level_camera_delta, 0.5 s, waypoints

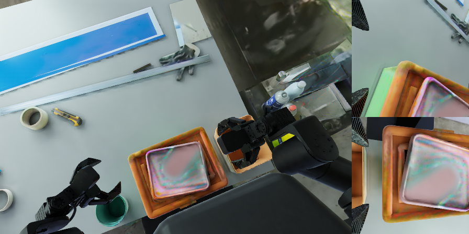R 161 767 111, -32 94 -13, -39 -1 92, 95. L -219 813 45, 37 80 46, 71 8 -70, 95. Camera 986, 0 96 28, 100 0 0

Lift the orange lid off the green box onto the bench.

L556453428480544513500
